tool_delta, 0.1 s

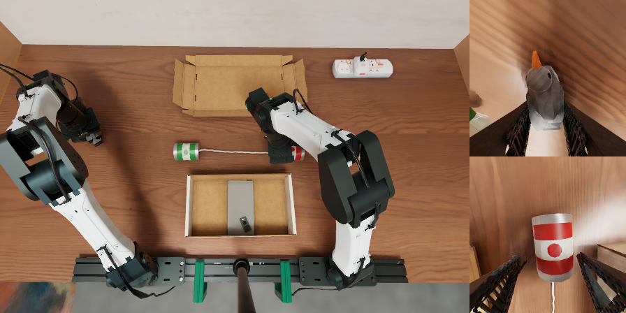R 163 751 285, 33 94 3, 0 3 -100, 85. L -445 777 336, -1 100 0, 87 0 49, 42. Camera 790, 1 95 32, 100 -1 0

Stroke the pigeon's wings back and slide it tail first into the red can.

R498506514495502498501 L502500500501499502499
